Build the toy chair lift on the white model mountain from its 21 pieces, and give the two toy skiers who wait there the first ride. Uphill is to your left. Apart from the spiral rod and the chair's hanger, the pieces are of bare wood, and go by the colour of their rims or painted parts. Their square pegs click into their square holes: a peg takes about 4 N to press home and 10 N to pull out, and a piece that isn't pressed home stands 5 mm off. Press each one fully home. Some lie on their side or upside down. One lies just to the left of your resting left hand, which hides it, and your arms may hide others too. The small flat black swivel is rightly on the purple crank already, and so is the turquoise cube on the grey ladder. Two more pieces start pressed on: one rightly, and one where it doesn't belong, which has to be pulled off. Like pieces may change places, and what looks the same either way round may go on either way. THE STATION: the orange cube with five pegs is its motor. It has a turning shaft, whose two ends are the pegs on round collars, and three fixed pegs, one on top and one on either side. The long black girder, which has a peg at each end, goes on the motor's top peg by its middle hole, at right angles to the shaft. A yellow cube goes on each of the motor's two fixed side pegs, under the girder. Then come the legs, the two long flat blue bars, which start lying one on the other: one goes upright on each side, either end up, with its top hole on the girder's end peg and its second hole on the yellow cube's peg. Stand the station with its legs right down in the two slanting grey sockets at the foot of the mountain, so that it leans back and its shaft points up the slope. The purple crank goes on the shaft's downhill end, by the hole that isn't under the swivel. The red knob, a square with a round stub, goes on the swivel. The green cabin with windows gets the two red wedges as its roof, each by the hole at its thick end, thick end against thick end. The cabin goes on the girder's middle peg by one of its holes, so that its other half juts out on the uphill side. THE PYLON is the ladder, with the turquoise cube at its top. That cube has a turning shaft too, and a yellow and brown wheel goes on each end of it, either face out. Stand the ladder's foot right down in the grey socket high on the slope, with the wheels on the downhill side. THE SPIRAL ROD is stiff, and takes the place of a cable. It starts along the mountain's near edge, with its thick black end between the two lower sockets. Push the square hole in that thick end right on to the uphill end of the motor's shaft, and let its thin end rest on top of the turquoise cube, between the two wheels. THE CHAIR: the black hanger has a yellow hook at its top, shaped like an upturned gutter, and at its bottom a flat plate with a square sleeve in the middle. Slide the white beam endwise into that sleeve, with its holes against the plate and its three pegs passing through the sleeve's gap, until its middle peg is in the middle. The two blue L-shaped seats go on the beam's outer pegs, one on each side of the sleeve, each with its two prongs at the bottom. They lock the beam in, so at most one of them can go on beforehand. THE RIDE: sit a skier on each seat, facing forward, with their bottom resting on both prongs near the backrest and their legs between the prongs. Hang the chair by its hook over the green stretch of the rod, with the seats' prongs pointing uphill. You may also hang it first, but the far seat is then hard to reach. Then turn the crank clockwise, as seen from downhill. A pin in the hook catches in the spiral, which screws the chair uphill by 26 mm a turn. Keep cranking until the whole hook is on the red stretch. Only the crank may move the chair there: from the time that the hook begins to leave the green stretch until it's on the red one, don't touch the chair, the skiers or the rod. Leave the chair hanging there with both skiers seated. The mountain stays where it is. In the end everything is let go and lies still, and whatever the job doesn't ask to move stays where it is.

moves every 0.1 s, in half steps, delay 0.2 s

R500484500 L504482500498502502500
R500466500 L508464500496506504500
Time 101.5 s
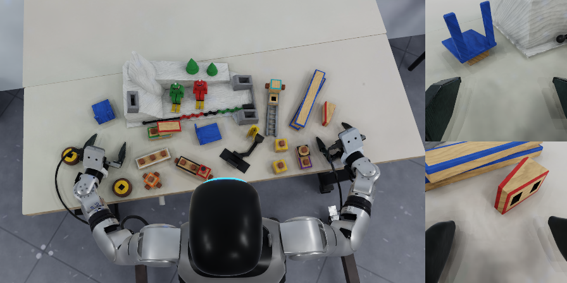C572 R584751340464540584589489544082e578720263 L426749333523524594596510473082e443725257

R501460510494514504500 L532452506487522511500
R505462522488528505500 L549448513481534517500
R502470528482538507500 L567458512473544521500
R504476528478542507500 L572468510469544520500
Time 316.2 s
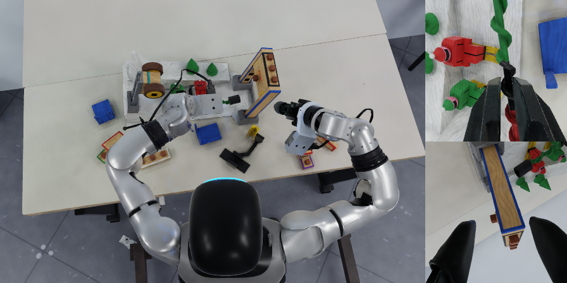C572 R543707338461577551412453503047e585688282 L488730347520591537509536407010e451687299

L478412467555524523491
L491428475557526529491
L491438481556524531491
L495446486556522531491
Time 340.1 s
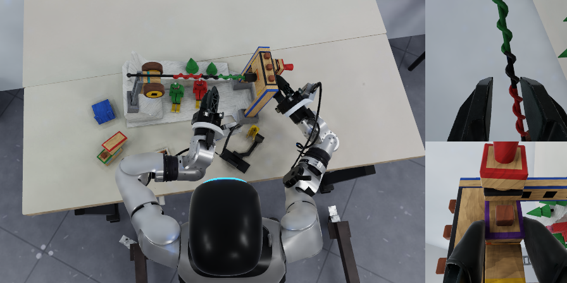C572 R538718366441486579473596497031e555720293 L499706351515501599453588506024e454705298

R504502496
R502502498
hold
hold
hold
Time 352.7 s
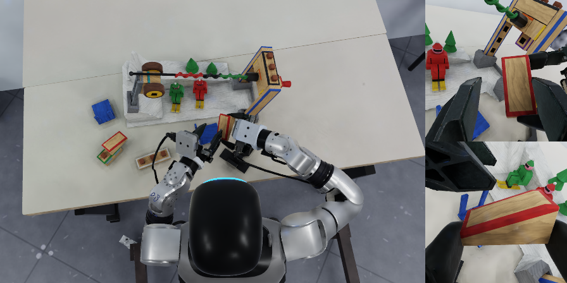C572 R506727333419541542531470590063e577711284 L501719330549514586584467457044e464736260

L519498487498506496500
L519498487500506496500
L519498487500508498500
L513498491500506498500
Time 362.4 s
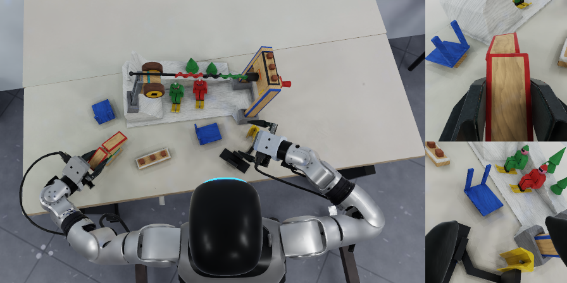C572 R519728327420541545534470589077e585707272 L424741319555536576575518437031e434715258

L502510506
L502510502482500499490
L502512500468500498490
L504512496458502498490
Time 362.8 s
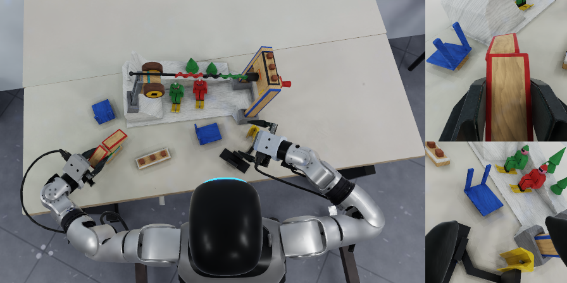C572 R519728327420541545534470589077e585707272 L424741320555535576576518437031e434714259

L506512496456502496490
L507516490468500496490
L505522486478500497490
L505524486488496497490
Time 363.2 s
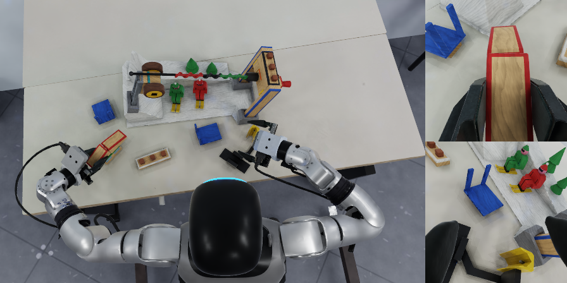C572 R519728327420541545534470589077e585707272 L424742320555549567576504435031e432710259

L505530484486494497490
L505528484488494497490
L505526486488496497490e498494494
L505522488490506497490e499496512
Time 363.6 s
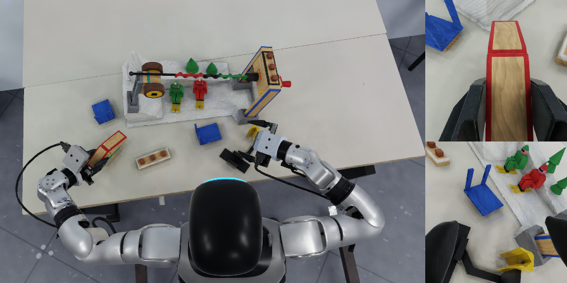C572 R519728327420541545534470589077e585707272 L424743319553552567578501437031e431709258

L505522488490516497490
L503522486490512497490
L503526484490504499490
L503516490494496500490
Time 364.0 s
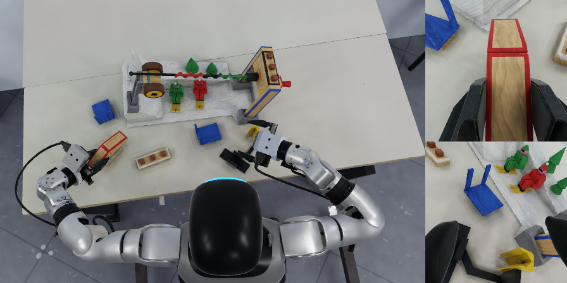C572 R519728327420541545534470589077e585707272 L424743319557552564575499434031e431709260

L502504498498494500490
L502498500500496500490
L500494504502498500490
hold
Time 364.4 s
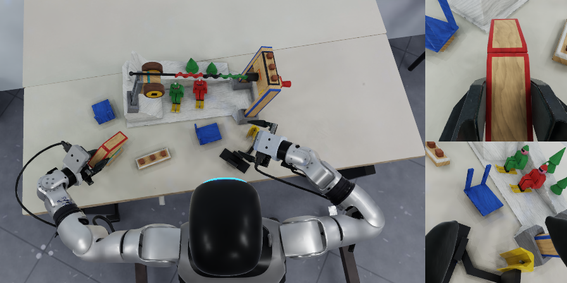C572 R519728327420541545534470589077e585707272 L424743319556552565575501434031e431709259

hold
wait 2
R480496505507508514500 L500482500
R457492510513518527500 L500468500
R437488511518524537500 L524450507504504498490
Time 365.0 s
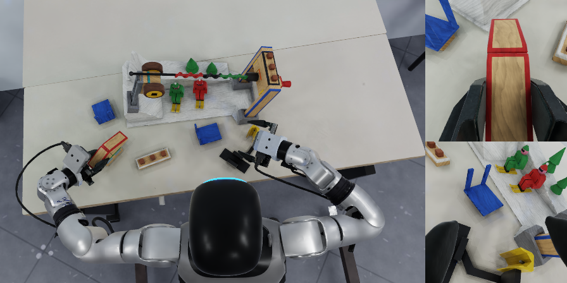C572 R519727327420540545535470588077e584708271 L424743319555552565576500435031e431708258

R433488510520526539500 L543440516508504496490
R433490510520526539500 L583442526512506497490
R431492510520526539500 L610444536516508495490
R433496508520526537500 L638444541520510493490
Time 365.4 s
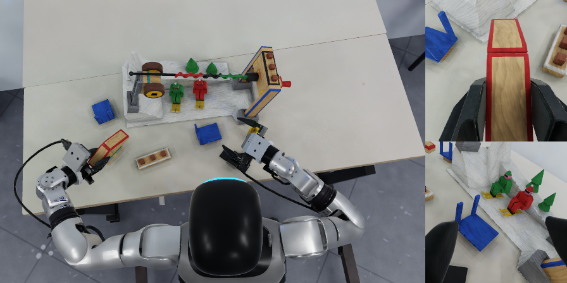C572 R509725330422517561555471578077e577718270 L428737319556552564575500434031e429704254

R432496506520524537500 L646442542522510493490
R454498500515514521500 L650446538520510493490
R474500493508504508500 L648452536518510493490
R488498491 L637464529514510495490
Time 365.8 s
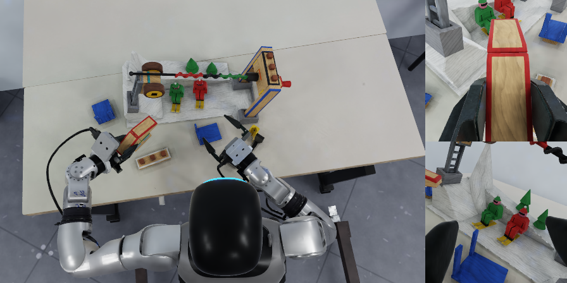C572 R499724333433493574574478564077e565728269 L450728326560543567572506431031e429703252

R488496491 L627472525510508497490
R486496491 L607482518506506496490
R487494489 L595488515504506496490
R490496491 L576496510502506496490
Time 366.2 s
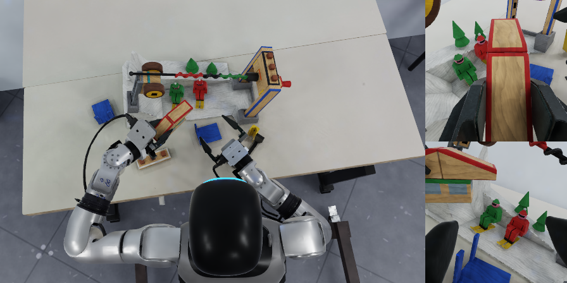C572 R498724333435490575575477562077e562730268 L473719333565534568569512428031e430705260

R494496496 L566496510504506498490
L538502504
L518502501
L504500500
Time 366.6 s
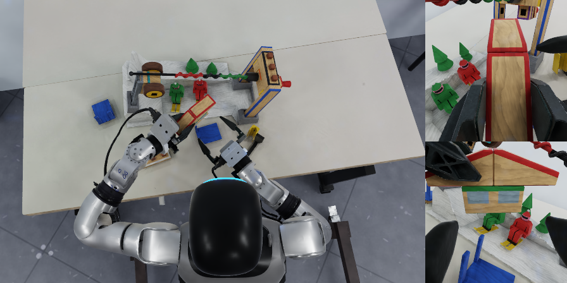C572 R497724332434490574574477563077e562730268 L486717335568530567566512426031e432708268

L504496502
L504496502
L504494502
L502494502
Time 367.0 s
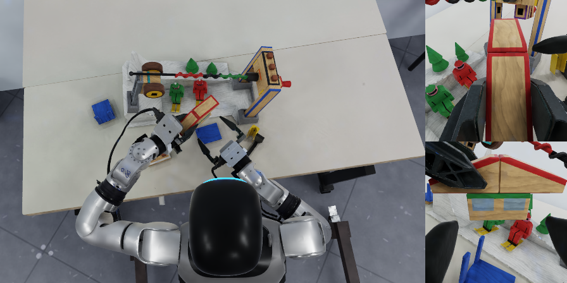C572 R497724332434490574574477563077e562730269 L487717335568531566566512426031e433709269

L502496500
hold
hold
hold
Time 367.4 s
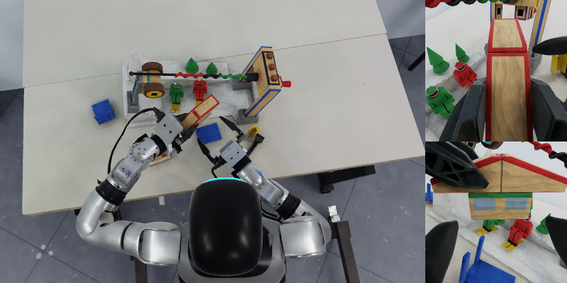C572 R497724332434490574574477563077e562730269 L487717335568531566566513426031e433709269

hold
R489498511
R481494521
R483498519
R489506517
R491506518
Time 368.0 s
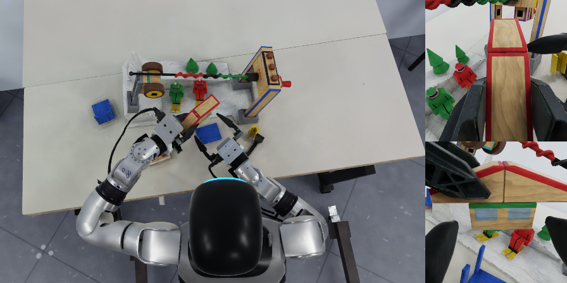C572 R494722334434488574574477563077e560730271 L487717335569530566566513426031e433709269

R489502517
R491504518
R491502516
R493502516
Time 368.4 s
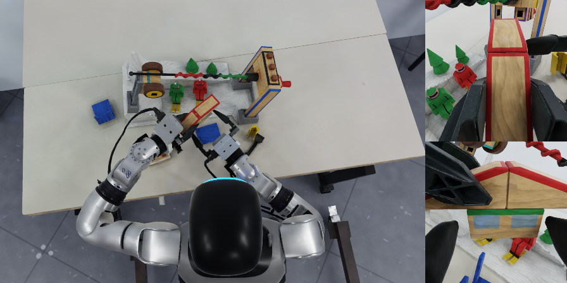C572 R492722337433489574574476563077e558730273 L487717335568530566566513426031e433709269

R493502516
R497502514
R499502510
R504504506
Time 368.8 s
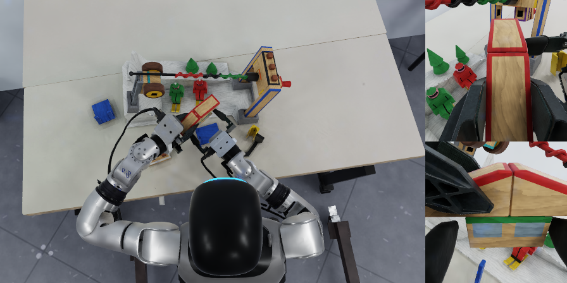C572 R490722339433489574574476563077e556730275 L487717335568530566566513426031e433709269

R504502504
R504500504
R504500504500502502472
R502500504498500502472
